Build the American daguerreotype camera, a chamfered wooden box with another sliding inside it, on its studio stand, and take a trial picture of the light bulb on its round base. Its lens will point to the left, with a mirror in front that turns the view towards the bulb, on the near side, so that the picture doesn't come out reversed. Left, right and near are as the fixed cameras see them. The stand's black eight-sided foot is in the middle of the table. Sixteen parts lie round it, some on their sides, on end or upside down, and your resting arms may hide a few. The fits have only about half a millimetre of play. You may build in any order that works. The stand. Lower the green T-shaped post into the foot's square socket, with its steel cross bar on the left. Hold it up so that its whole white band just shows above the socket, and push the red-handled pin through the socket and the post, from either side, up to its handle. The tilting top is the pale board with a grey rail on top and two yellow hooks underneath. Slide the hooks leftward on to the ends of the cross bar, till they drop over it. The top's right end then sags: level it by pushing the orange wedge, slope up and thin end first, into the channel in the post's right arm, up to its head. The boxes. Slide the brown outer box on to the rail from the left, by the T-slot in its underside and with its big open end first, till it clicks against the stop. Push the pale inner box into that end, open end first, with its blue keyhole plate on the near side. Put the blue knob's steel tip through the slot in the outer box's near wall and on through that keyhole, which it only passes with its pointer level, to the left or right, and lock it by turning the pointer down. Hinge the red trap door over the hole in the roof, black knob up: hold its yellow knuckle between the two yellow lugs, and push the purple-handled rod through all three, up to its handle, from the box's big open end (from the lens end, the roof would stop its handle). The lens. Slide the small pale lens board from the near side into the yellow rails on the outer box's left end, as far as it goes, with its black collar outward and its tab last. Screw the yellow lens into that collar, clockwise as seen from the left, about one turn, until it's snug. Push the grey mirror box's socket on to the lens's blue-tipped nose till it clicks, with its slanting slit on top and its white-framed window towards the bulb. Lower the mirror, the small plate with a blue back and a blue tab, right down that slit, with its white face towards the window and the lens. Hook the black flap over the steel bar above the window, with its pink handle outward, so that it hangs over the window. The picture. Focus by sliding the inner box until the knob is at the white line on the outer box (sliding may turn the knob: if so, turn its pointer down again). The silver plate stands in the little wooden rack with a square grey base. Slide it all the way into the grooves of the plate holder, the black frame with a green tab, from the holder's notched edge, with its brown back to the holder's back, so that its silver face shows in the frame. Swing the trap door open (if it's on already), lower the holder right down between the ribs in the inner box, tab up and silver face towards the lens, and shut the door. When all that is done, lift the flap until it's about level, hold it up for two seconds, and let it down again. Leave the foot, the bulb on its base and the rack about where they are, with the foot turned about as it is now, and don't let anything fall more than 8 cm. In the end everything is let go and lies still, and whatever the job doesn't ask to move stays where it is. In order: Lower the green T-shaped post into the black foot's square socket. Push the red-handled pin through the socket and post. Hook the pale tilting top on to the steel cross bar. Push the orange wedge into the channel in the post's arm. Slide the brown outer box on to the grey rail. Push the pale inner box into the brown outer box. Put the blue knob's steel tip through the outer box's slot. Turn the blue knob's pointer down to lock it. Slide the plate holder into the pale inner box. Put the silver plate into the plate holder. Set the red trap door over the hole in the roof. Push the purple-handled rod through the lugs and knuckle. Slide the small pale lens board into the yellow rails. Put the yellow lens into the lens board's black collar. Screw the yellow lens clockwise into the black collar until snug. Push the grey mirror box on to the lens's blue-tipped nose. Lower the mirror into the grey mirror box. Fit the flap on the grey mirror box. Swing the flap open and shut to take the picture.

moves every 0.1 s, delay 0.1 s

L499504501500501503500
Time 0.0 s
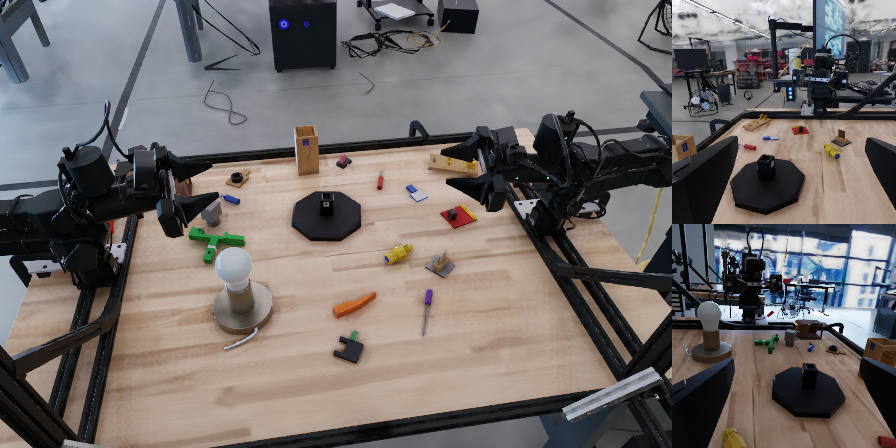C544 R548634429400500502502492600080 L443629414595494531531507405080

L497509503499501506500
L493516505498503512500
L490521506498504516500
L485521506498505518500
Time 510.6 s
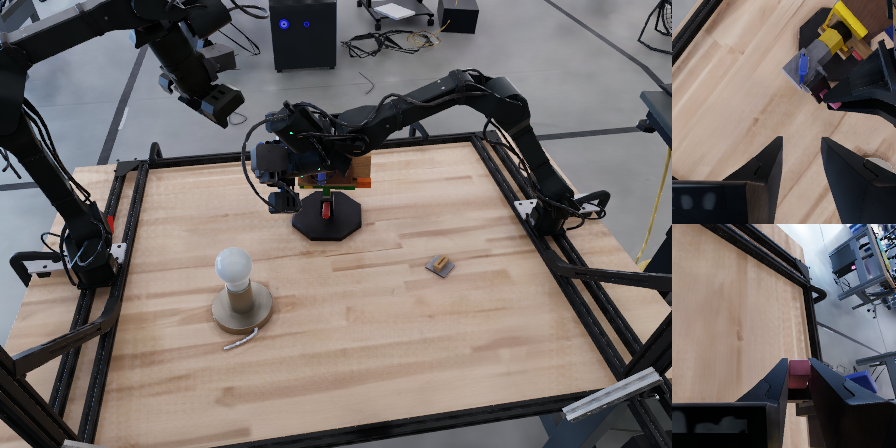C544 R457639435426551544496432573012 L444615437527594520570495428023

R499495500480501501500
R499495501479501501500
R499494501479501501500
R499494501480501501500
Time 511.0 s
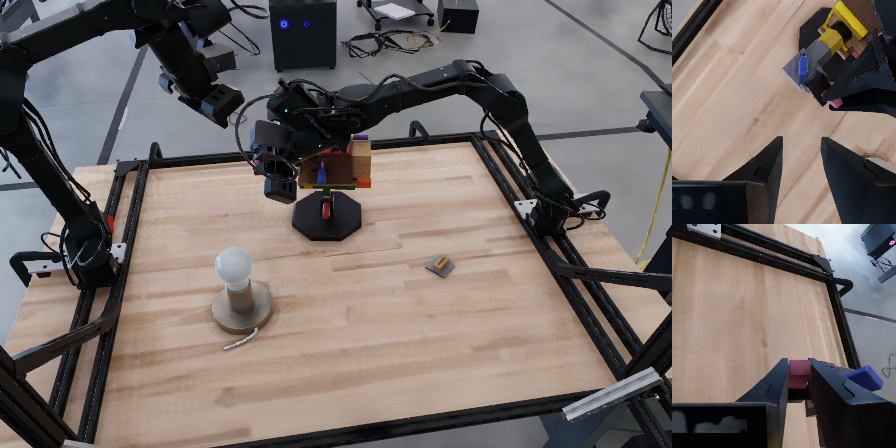C544 R457637435427562527499459591012 L444615437527594520570495428023

R500495501480501501500
R499496502480500501500
R499495502479500501500
R499496501483500500500
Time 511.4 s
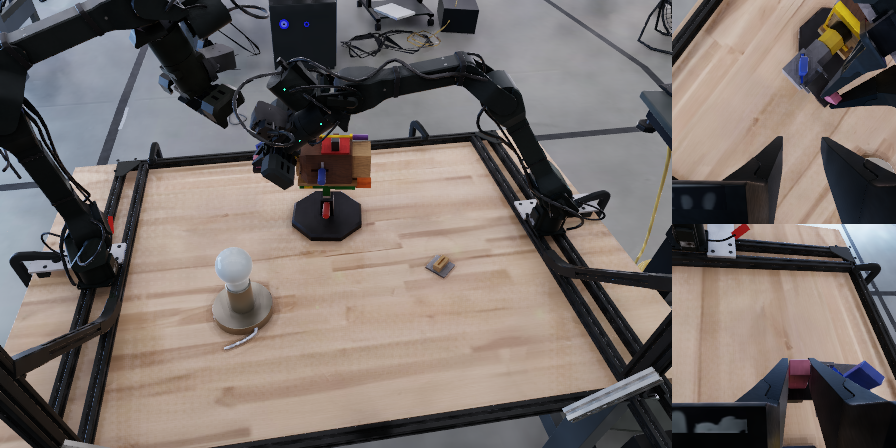C544 R457636436426566513502482598012 L444615437527594520570495428023

R500497500488501500500
R500498500494501500500
hold
hold
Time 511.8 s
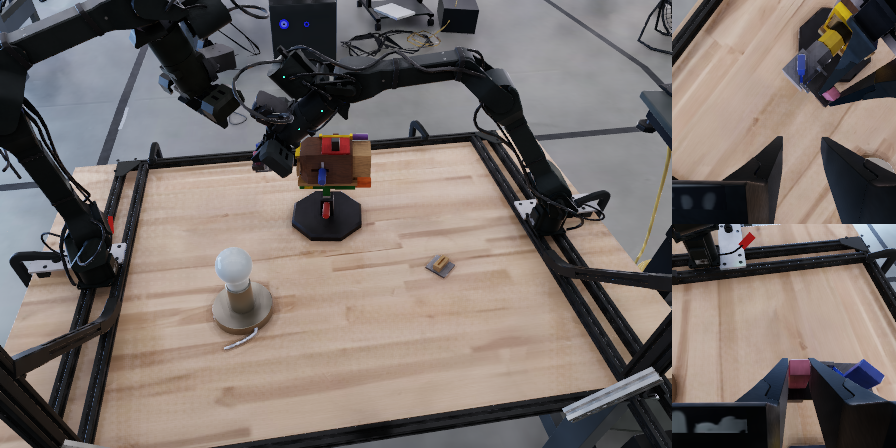C544 R457635436427568505504496600012 L444615437527594520570495428023

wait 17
R500501500504499500500
R500502500507499500500
R501503498513499500500
R501503498518500500500
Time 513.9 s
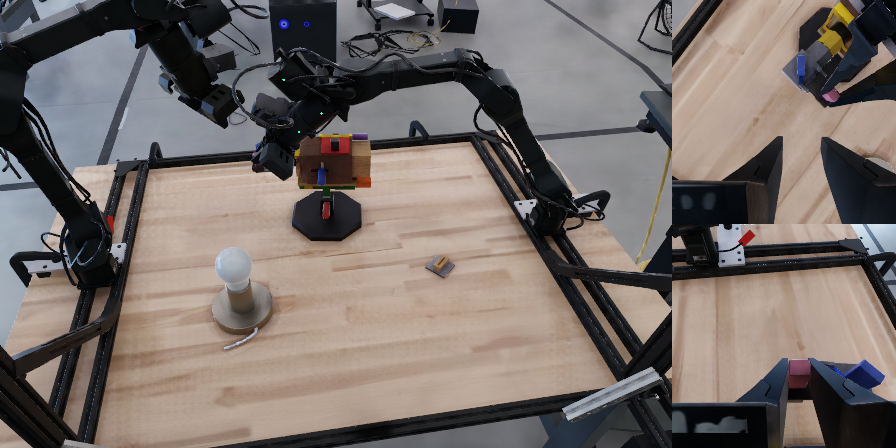C544 R457635436427567509502488599012 L444615437527594520570495428023

R500504499520500499500
R501504498521499499500
R501504499521499499500
R500504500521499499500
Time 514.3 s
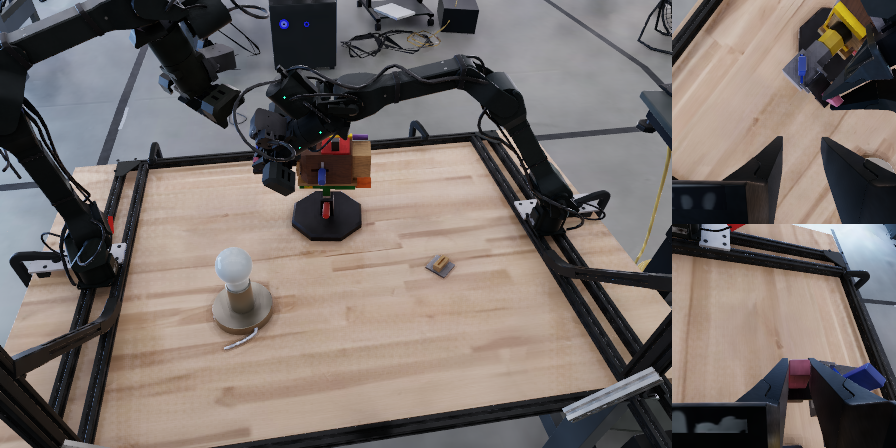C544 R457637435427562527499460592012 L444615437527594520570495428023

R501503500520499499500
R501504500520499499500
R501505500520499500500
R501505500521499500500
